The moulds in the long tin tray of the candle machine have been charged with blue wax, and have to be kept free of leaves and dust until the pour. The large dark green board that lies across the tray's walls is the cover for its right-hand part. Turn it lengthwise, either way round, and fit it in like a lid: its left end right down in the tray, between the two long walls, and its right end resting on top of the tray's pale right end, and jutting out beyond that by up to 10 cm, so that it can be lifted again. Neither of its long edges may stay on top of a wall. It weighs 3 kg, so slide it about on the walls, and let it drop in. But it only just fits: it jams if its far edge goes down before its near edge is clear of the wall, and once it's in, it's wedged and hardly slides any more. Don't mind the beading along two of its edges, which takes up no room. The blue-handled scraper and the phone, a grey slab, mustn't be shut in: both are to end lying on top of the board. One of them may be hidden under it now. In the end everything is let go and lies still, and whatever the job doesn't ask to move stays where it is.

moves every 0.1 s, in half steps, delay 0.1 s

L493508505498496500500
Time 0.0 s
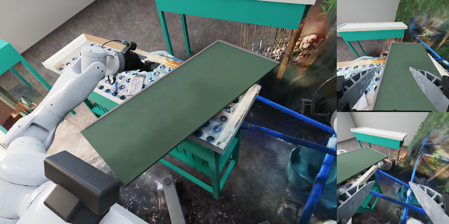C551 R584633345520559578597498477082e558617221 L456632420558557559572499430083e363616331

L485514510498494500500
L466532522494486503500e490484499
L452546532491478505500e490482501
L431560543485472512500
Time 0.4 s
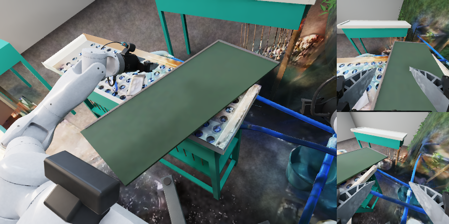C551 R584633345520559578597498477082e558617221 L450638424551560562578498438083e363615331

L425568547481468510500
L423572548479466511500
L423572546479464511500e521498520
L425570545481464510500e523492523
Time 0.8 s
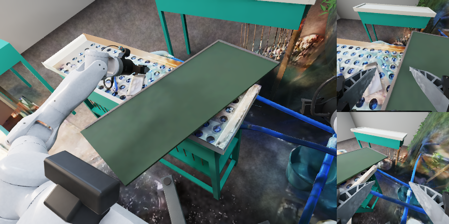C551 R584633345520559578597498477082e558617221 L435652433531572562591497459083e366617333

L417568548482464514500
L430560541481468510500
L446552533483472508500
L462534523489480505500e521486520
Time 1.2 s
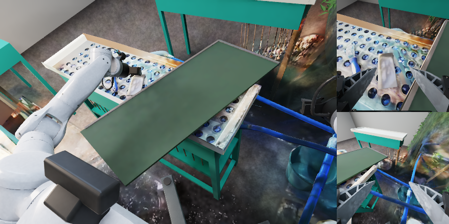C551 R584633345520559578597498477082e558617221 L419664441509582557598502482083e372616338

L479522513494488503500e508478515
L481506508499494504500
L492502503
hold
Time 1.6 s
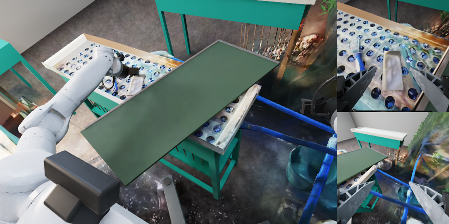C551 R584633345520559578597498477082e558617221 L416667443506583555599502487083e374615340

hold
hold
L498508502
L499512504
L500514504
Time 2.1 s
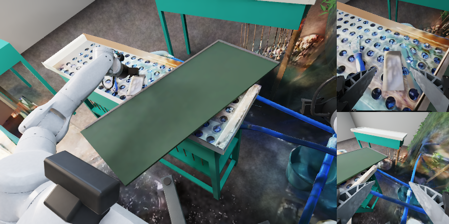C551 R584633345520559578597498477082e558617221 L416668443505584555599502487083e375615340

L502510504
L502512504e497484506
L500512504500498500500e497480506
L493512505
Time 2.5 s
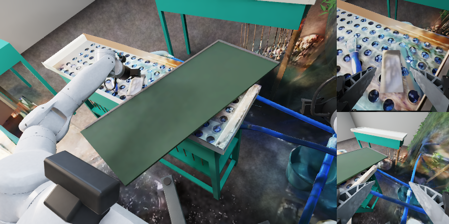C551 R584633345520559578597498477082e558617221 L417671444505584554599502487083e375614341

L497512506
L500514504
L500514504
L500514504
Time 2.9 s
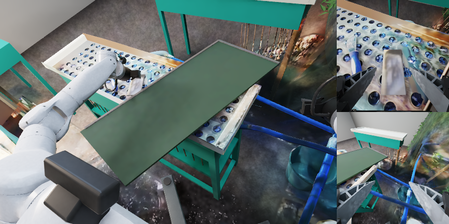C551 R584633345520559578597498477082e558617221 L416674445505584555599503488083e376613341

L500516504e503490506
L502514504e503488506
L495510507
L497510506
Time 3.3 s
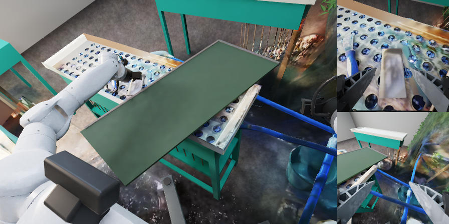C551 R584633345520559578597498477082e558617221 L416676446505584555599503488083e377612342

L500514504
L502516504502500502500
L500516504
L500518502
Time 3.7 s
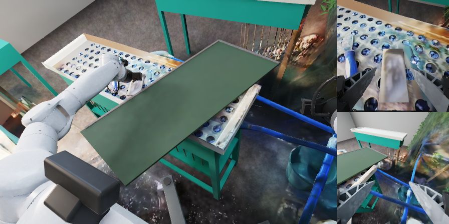C551 R584633345520559578597498477082e558617221 L416679446504583556599504488083e378613343

L500516502
L500516502e505492505
L500516502e505492505
L497512504
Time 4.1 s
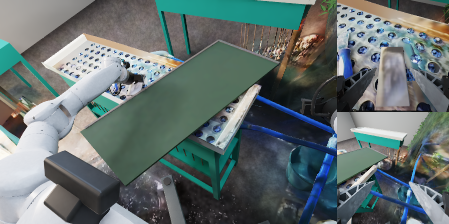C551 R584633345520559578597498477082e558617221 L417682447504583555599503488083e379613343

L497512504
L502512502
L500512502
L500514502
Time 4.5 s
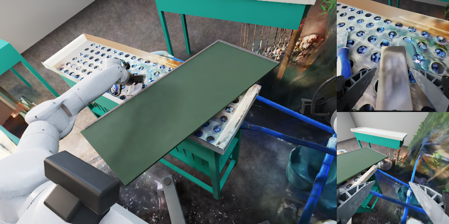C551 R584633345520559578597498477082e558617221 L416684448504583556599504488083e380613344

L500510502498498500460
L500504500498500500460
L502500500500500500460
L500502500500500500460
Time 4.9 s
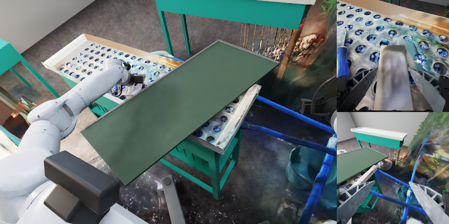C551 R584633345520559578597498477082e558617221 L416685448503583555599504488076e381613344

L500502500500500500460
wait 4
L500492500
L500482500
L502458500
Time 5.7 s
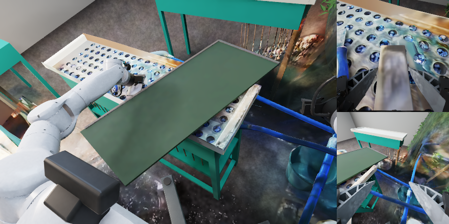C551 R584633345520559578597498477082e558617221 L416685447503584554599504488076e380613344

L502434504
L509416505
L510410503
L529420490
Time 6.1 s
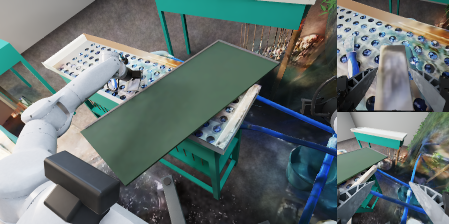C551 R584633345520559578597498477082e558617221 L417672447503584554599504488076e378610344

L544434481504502498490
L572458463502506498490e494484501
L583470454502506498490e500488504
L590482449502506500490
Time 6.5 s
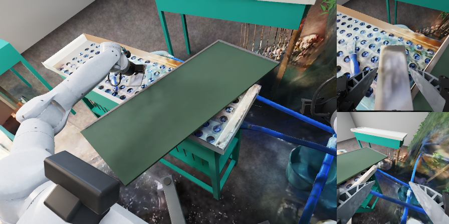C551 R584633345520559578597498477082e558617221 L429664439504584554599503487076e377608344

L594488446502506500490
L602498443500508498490
L600502443500508498490
L598508444
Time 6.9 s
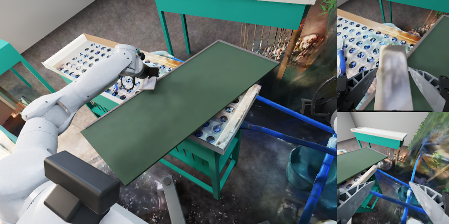C551 R584633345520559578597498477082e558617221 L447663429506584554599503484076e382610345

L600512441500506500490
L590514447500506500490
L579510454
L553506469500504498490
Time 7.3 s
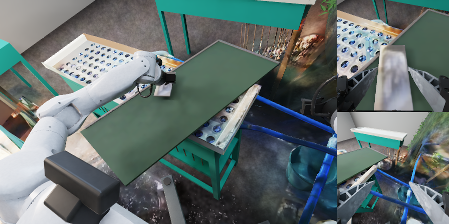C551 R584633345520559578597498477082e558617221 L464666418507584554598504482076e389613347

L536502480
L513500494
L508498497
L502496500
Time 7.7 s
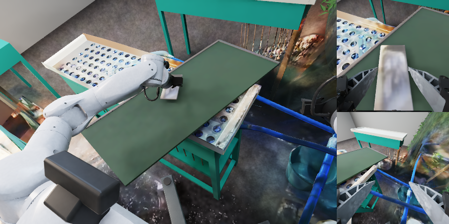C551 R584633345520559578597498477082e558617221 L468667416509584554598503480076e392614347

L502496502
L502496502
L500496502
L500496502
L500496502
L500496502
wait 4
L500504500
L500508500
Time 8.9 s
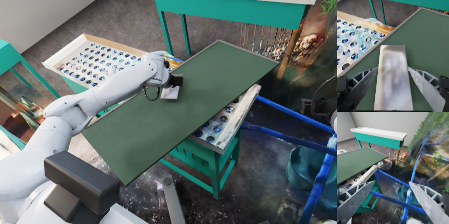C551 R584633345520559578597498477082e558617221 L469666416509584554598503480076e392615347

L500520498
L500532496
L500530496
L501522496
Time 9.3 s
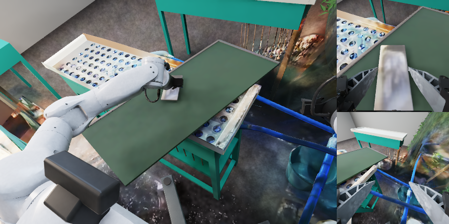C551 R584633345520559578597498477082e558617221 L468670416509583554598503480076e392615347

L502512498500500500514
L501508496500502500508
L502506498500502500507
L500506496
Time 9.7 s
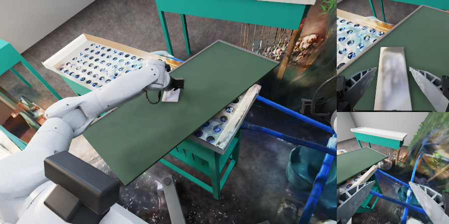C551 R584633345520559578597498477082e558617221 L469671416509583555598503479082e392616347

L498508496
L498508496
L498504498
hold
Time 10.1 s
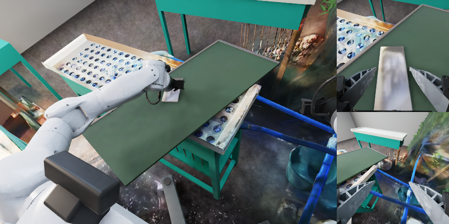C551 R584633345520559578597498477082e558617221 L469671416509583555598503479082e392616347

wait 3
L500492500
L500482500
L489466507502496500500
L476456515
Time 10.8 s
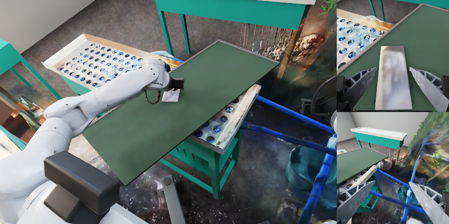C551 R584633345520559578597498477082e558617221 L468669416508584554598503480082e391615347

L445462529504490500474
L420474540506486501474
L399490547506482501485
L389502550506480501500
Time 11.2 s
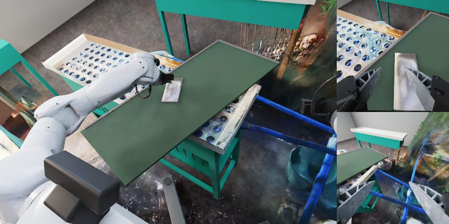C551 R584633345520559578597498477082e558617221 L454664423504582557599504488057e384612345

L381506551508478501500
L381506551508480501500
L381508549506480501500
L381506549506478501500
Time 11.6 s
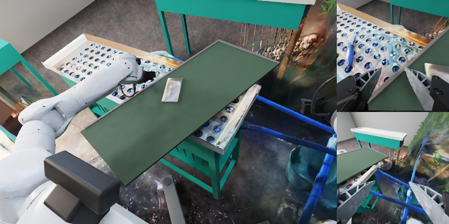C551 R584633345520559578597498477082e558617221 L431666433495579561600505502057e375610342

L381506547508480501500
L381506547508480501500
L379508545508478501500
L381506545508480501500
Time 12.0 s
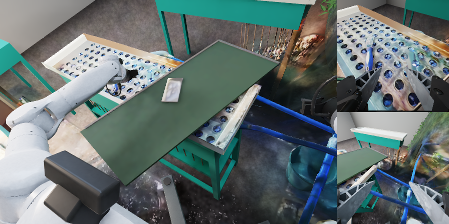C551 R584633345520559578597498477082e558617221 L407667442486575564599504516057e369608339

L392504537508482501500
L401504534508482501500
L434502522504488501500
L455500514502492500500
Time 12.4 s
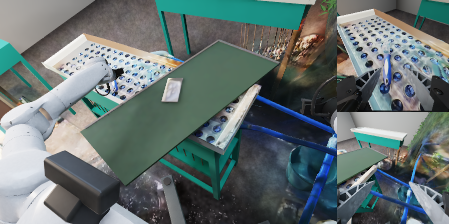C551 R584633345520559578597498477082e558617221 L388669449478572566596504527057e367607338

L483498508
L493498505
hold
hold
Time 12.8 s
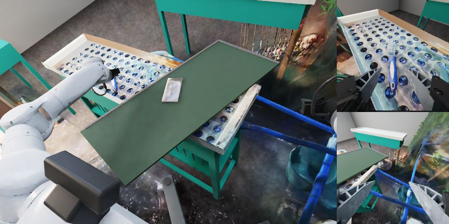C551 R584633345520559578597498477082e558617221 L386669449478572565596504528057e367607338

L502498502
L502498502
hold
L500506504
L499514508
L494532515502498502500
L490546519502496502500
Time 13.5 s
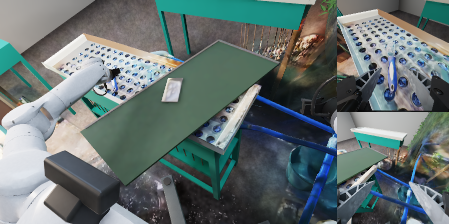C551 R584633345520559578597498477082e558617221 L386671452478571567596503529057e369608339

L492552515
L494546513
L493538509
L495534507
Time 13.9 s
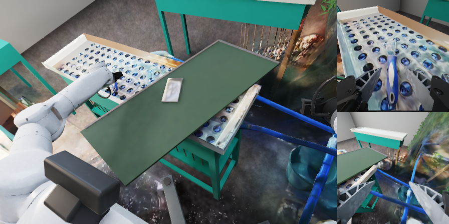C551 R584633345520559578597498477082e558617221 L385680455477571567595503530057e373612341

L497524504
L498518500
L498508500500498500460
L498506498500498500460
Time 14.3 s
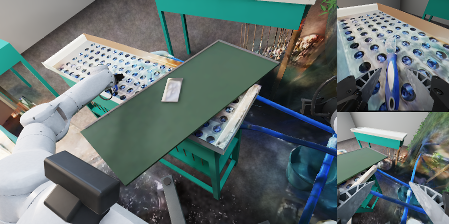C551 R584633345520559578597498477082e558617221 L384683456477571566595503530044e376613341

L498502498500500500460
L498502498500500500473
L500502498498500500473
L500502498498500500473
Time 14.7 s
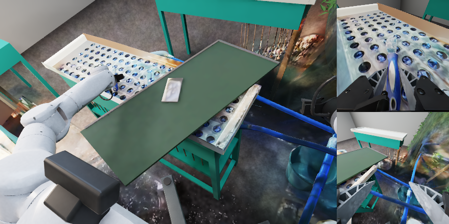C551 R584633345520559578597498477082e558617221 L384683456477571567595503530029e376613341

hold
hold
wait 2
R488504497500498504467 L500492498
R475508495499496508467 L500482500
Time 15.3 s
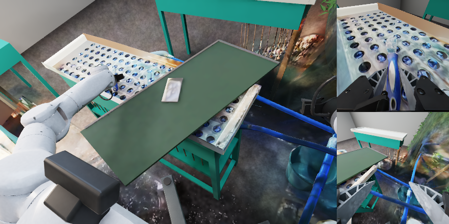C551 R583634345519559578597499478069e558616220 L384683455476571566595503530029e375613341

R446518490498490516480 L500456502
R424526485499486524500e506466467 L503430506
R401538478498484532500e505458459 L505412505
R395546466492484533500 L506406501504502500490
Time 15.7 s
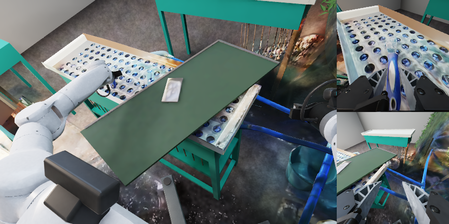C551 R568638343501561579598517486050e558614216 L384673454476572565595504530029e371609340

R383546468492482535500 L514418484504512500490
R381542468494482537500 L518432470504518498490
R381540468494484537500e499482478 L523458443502526500490
R381540468492486535500e500484484 L527476426500532500490
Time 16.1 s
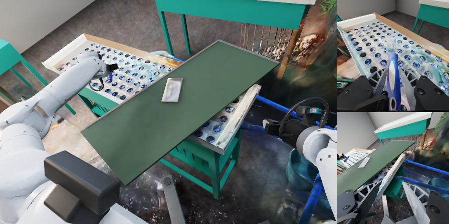C551 R543645338474560576590543497050e557611211 L389660448485572568598503519029e362602335

R381540466490484535500 L532488415500538500490
R377538467492484537500 L530490414500538502490
R375538467493486539500 L528492412500538502490
R373536465493486539500 L532492414500538500490
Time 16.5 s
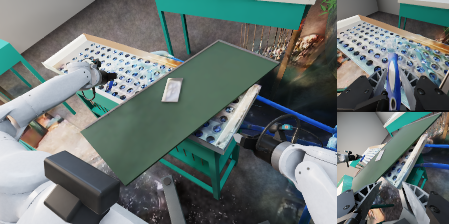C551 R519652331452554569577564503050e556613209 L396659430505572569600502491029e350593324

R373534467493488539500 L529496412500538500490
R373534465493488539500 L531498412500538500490
R371532463493488541500 L531504412500536502490
R373530465493488539500 L534506413500536502490
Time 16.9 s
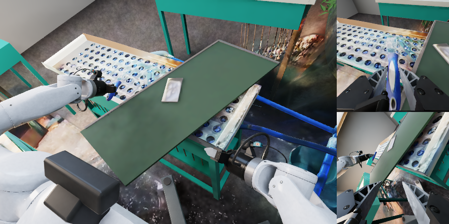C551 R494659325433541562556583506050e551621209 L404658413523572565593502464029e345582314

R371528465493488539500 L535510411498538500490
R371526465493488539500 L535510411498538500490
R373526463491488539500 L535512411500538500490
R373524465491490539500 L535512411500538498490e501458478
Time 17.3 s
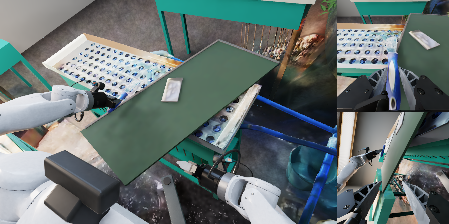C551 R469664318419525554532595505050e543633210 L412661395540573555580502439029e343574307

R373524465491490539500 L530510420498534498490e504464483
R373524463491490539500 L526508430498530500490
R387520467490492533500 L520504453500520500490
R400516472491492529500 L514504468500512500490
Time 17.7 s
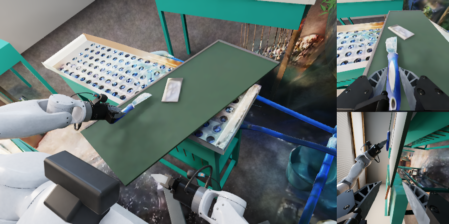C551 R445669311412506547507600500050e533644211 L417663381551573545566501425029e343569304

R431510480494494521500 L508500485500506500490
R454508487496496513500 L503498496
R479502494 L502496500
R490500497 L504496500
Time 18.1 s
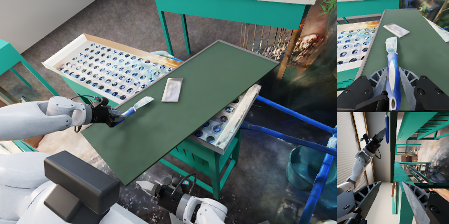C551 R435670308410499545497600497050e527648212 L418663379552574544564500423029e343569303

L504496501
L502496502
hold
hold
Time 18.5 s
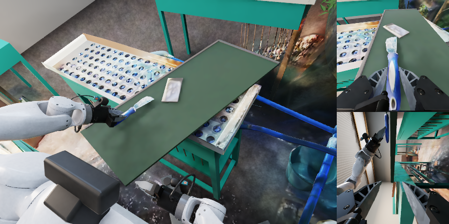C551 R435670308410499545497600497050e526649212 L418663379552574543564500423029e343569303

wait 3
R491500505 L500502500
R483500508 L500506500
R462498519 L500514500
R447498529 L500522498
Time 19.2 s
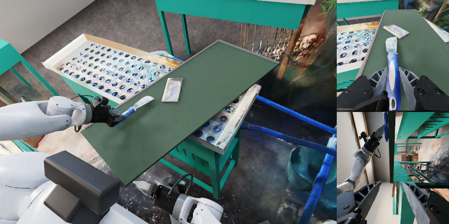C551 R431671309410499544498600497050e523651214 L418663379552573544564501423029e343569304

R438492534 L502524498
R438492534 L500526498
R453492526 L500520498
R468494518 L500514496
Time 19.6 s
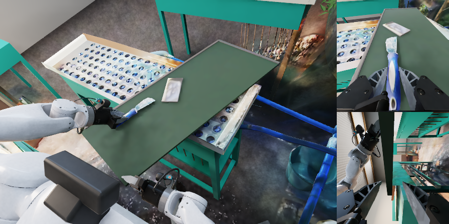C551 R420671315410499544497600497050e516655219 L418667379552573544564501423029e343571306

R487498512502502502460 L500508498500500498520
R497498504502502500460 L500506498500500498520
R500500502500500500464 L500506496498500500517
R500498500500500500483 L500504496
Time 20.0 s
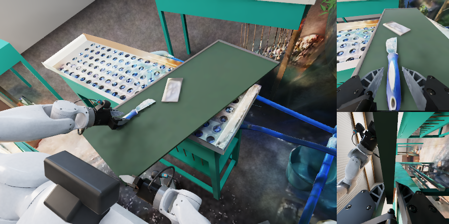C551 R418670316411498545497600498010e514656221 L418668379553573544564501423047e343571306

R500502500500500500490 L500504496
R500502500500500500490
R500502500500500500490
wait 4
R500500500 L500490500
R502498500 L500480500
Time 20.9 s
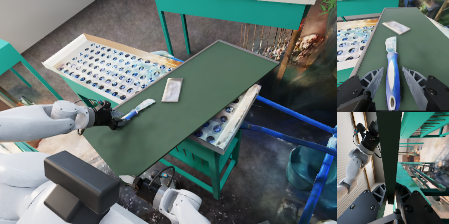C551 R418670316411498545496600498010e514656221 L418668379553573543564500423047e343570305

R504496498 L500456504504502500500
R508494497 L500440502506504501500
R523492487 L498438502516508502500
R536492480500504500490 L498444500524514501500
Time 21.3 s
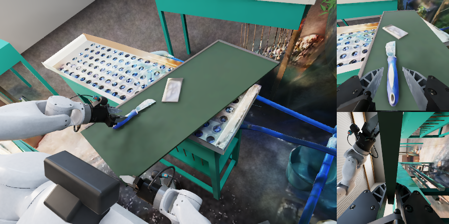C551 R420670315411499545497600497010e516655218 L418658379554571545561504421047e343567301

R555492469500506500490 L495466495532520500495
R566492464500508502490 L491482495538524501495
R574492463500510502490 L491494489538526501500
R574494463500512502490 L493498489540526501500
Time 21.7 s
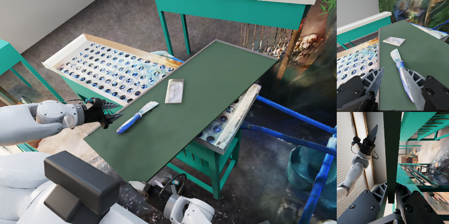C551 R431670309413499550498600497010e523649210 L418653378563558552545527415043e343563297

R576494464502516502490 L491502491540526501500
R578494466502516500490 L493504491540528499500
R579494468500518500490 L497508492540528499500
R579494470500520500490 L499512492540528499500
